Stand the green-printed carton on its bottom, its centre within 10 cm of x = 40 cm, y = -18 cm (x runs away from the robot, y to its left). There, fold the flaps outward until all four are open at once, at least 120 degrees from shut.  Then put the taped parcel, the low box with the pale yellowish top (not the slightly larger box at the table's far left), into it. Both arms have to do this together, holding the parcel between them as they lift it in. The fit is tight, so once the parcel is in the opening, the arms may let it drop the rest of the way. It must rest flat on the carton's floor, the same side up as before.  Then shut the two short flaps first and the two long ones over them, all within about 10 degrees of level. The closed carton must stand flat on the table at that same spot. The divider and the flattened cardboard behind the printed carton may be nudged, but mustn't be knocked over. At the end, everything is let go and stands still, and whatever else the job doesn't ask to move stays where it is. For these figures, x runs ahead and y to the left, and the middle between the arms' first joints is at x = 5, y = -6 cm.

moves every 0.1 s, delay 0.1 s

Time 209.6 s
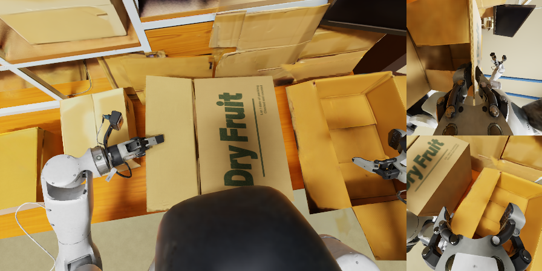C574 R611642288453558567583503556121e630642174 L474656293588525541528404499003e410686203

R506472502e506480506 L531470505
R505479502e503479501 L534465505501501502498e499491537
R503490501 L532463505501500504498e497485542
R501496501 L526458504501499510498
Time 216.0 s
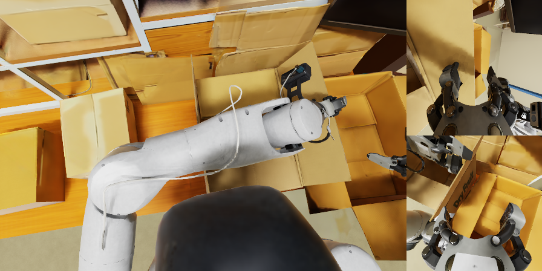C574 R613633288453558567583503556121e630629173 L592641312571557542562421504060e468602261

L522531503e523528501
L495510501e494513506
L474492495499501500500
L450482495499504505487
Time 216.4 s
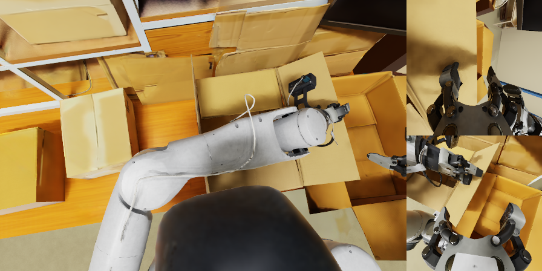C574 R613633288453558567583503556121e630629173 L596649311571557541561421504060e473609262

L438482491498508510487
L431485490498509511478e443478496
L428489491498509512485e444481492
L428494489498509512478
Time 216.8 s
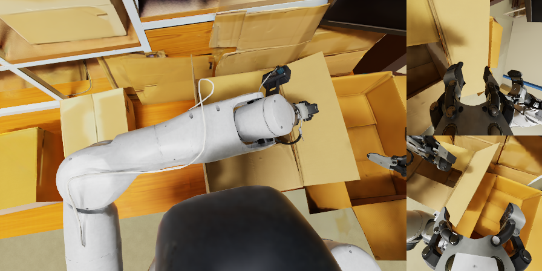C574 R613633288453558567583503556121e630629173 L571644308567568531572430498040e452600262

L427495490498509511485
L427499491498508512479
L426501492498508512486
L428501492499505507484
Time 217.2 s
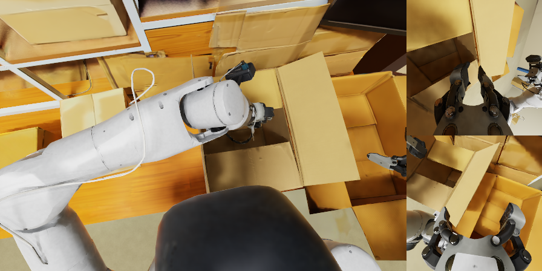C574 R613633288453558567583503556121e630629173 L542643303558579519581443489013e432593255

L430500494500501503491
L433497492503503502500
L436493492506507502500
L436497492508512503500
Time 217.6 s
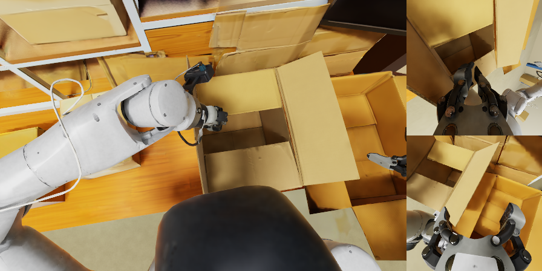C574 R613633288453558567583503556121e630629173 L514642301555582518583448482000e413592244

L435503493510515504500e459519468
L437516493513517504500e459529469
L441525492515519503500
L449539491516521502500
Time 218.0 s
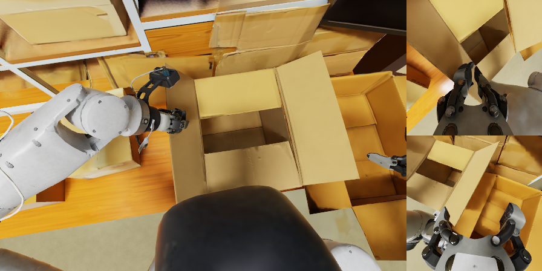C574 R613633288453558567583503556121e630629173 L489645298556581519577458452000e397599231

L455548494517521500500
L469559494518521499500
L480565496519521499500e484539484
L498566495519521500500e491536496
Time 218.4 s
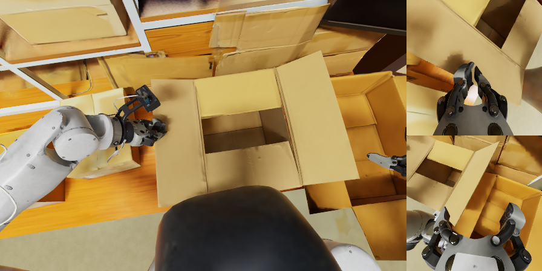C574 R613633288453558567583503556121e630629173 L473665298563575523556478420000e387611221

L510563498520520500500
L517548497515516500500
L517536497509511500500
L512519499505506500500
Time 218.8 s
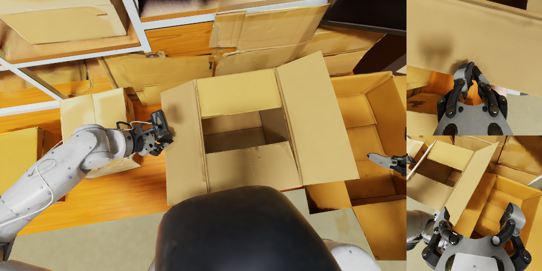C574 R613633288453558567583503556121e630629173 L476686298569568525533502406000e385622222

L506510498
L498494500
L494484499501501501500
L495463501509508504500
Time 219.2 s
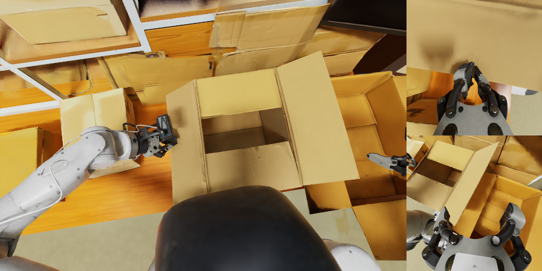C574 R613633288453558567583503556121e630629173 L478688297570567524529504404000e386623224

L499449502515514506500e498493493
L513443507521519508500e503492505
L524447509523522510500
L538457509521526509500
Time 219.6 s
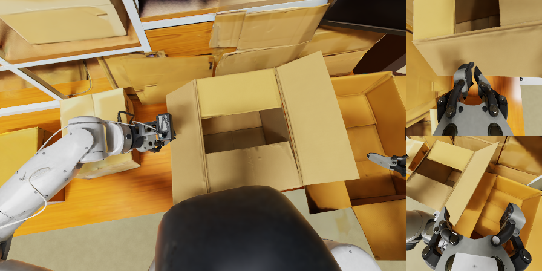C574 R613633288453558567583503556121e630629173 L482667298569569523501531405000e388619227

L544465512519528507500
L551479512512531504500
L556488513506533502500
L558502513502533501500
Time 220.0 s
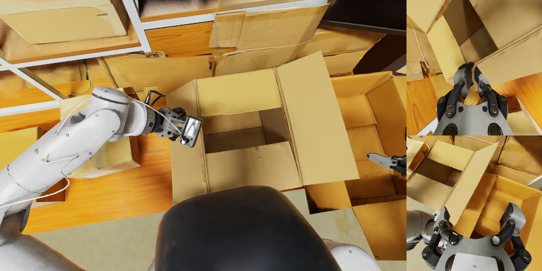C574 R613633288453558567583503556121e630629173 L499657301572569509465547419000e398614241

L556513513502536503500e583464554
L560527510501540503500e597488556
L565539507500543503500e615506554
L563552500500537504500e609520544
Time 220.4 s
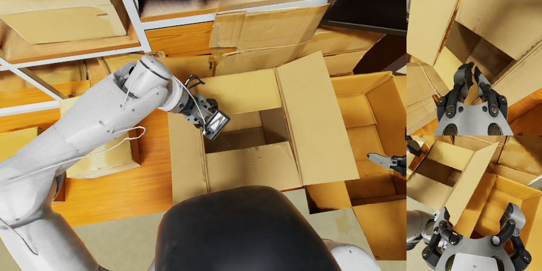C574 R613633288453558567583503556121e630629173 L518659305571568484438550439000e422607257

L559562492499531505500e601530532
L541551489499517504500e563526516
L519530494500503502500
L504511501
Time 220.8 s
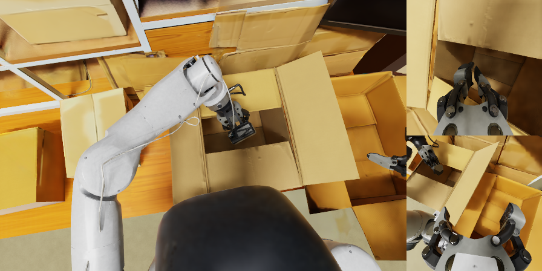C574 R613633288453558567583503556121e630629173 L537677302560571462420547463000e452614267

L502504499
hold
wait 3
L507504497
L514507495
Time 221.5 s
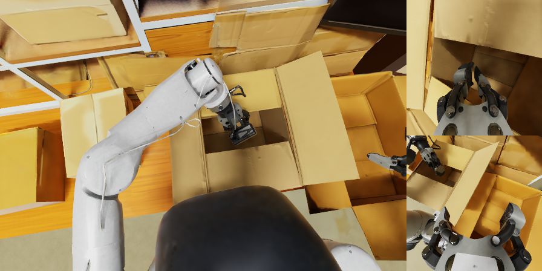C574 R613633288453558567583503556121e630629173 L538679302560571463421547462000e452616267

L520515489499499500500
L523521487
L519516484499499500500
L516507483
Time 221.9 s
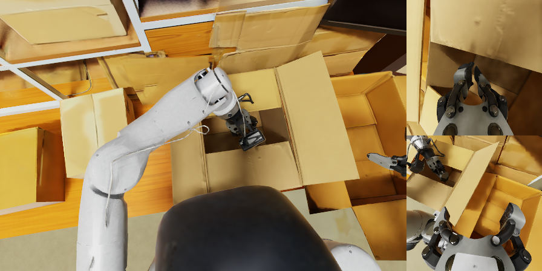C574 R613633288453558567583503556121e630629173 L545685298561571464421547461000e455618267

L508489489e500484498
L502477494e501476496
L499468498
L500465496
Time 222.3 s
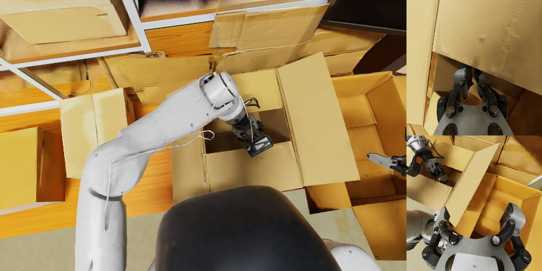C574 R613633288453558567583503556121e630629173 L549680294561570463422547460000e455614266

L502457488
L503453481
L504455472498498500500e490460485
L503460467495495501500e490459482
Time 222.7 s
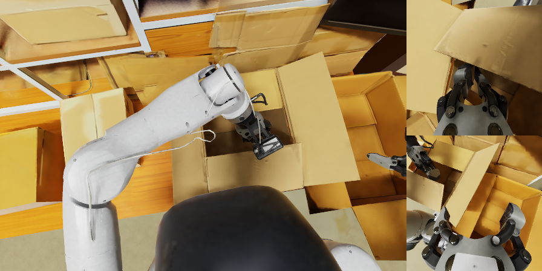C574 R613633288453558567583503556121e630629173 L550664288562569463422547458000e451603263

L495467465488488504500
L490467464481483505500
L493471460479482505500
L498476458478481506500e502449460
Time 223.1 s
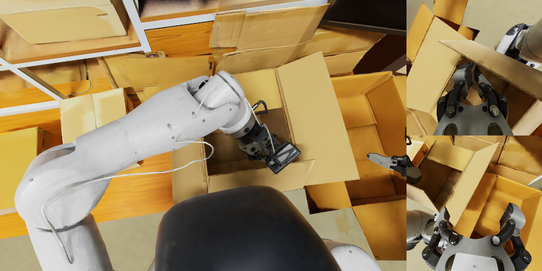C574 R613633288453558567583503556121e630629173 L549647271567562460433528431000e446586253

L501488456477479507500e511451457
L502497458478478508500
L502506458476479508500
L502510461476479508500
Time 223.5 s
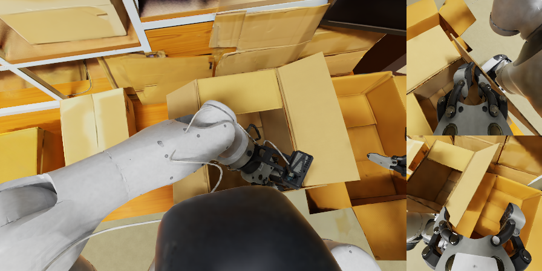C574 R613633288453558567583503556121e630629173 L551642252575554461457494410000e448571239

L502516464478481507500e499489484
L502519466481483506500e488498496
L503516467488491503500
L502518472496498502500
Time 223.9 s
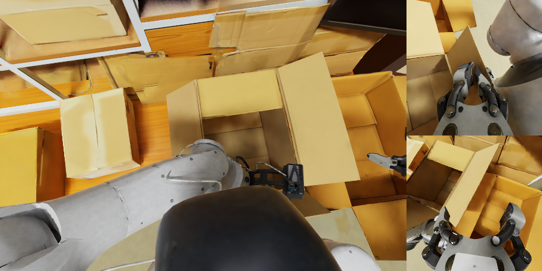C574 R613633288453558567583503556121e630629173 L552648240579551466480469407000e449566233

L503514481e495507511
L501512486e492509514
L500505495
L499502503
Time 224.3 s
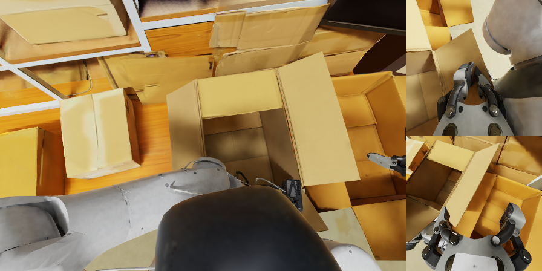C574 R613633288453558567583503556121e630629173 L553653233579551465481467408000e448568236

L496501519500499499500
L492502531500498500500
L487505545499484501500e478509508
L485509553498471502500e472505501
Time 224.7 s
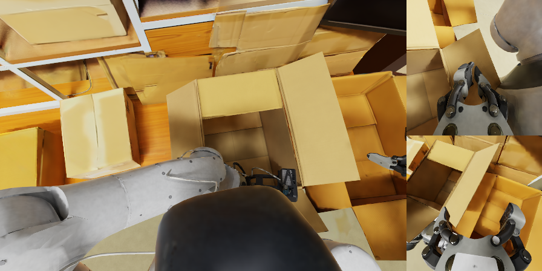C574 R613633288453558567583503556121e630629173 L551654243581551470486467407000e446570238

L481512550496467502500
L480515548496467502500
L479517549497466502500e488504501
L479519548497466502500e490508507
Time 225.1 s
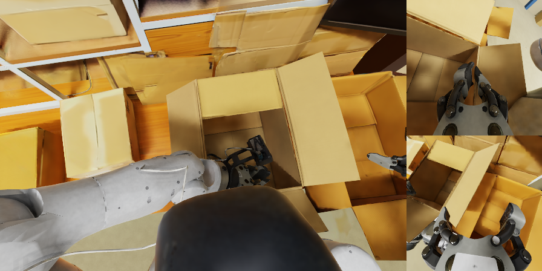C574 R613633288453558567583503556121e630629173 L545659266584553509532464412000e439571238

L482520546496467501500
L484522545496467502500
L487525544496467502500
L489525545497468502500e515525529
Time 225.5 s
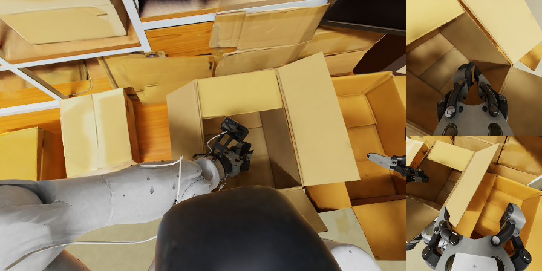C574 R613633288453558567583503556121e630629173 L538668287568557546572462442000e440575243

L495527543497474501500e515531532
L502528540497479500500
L505523529499489500500
L508516518
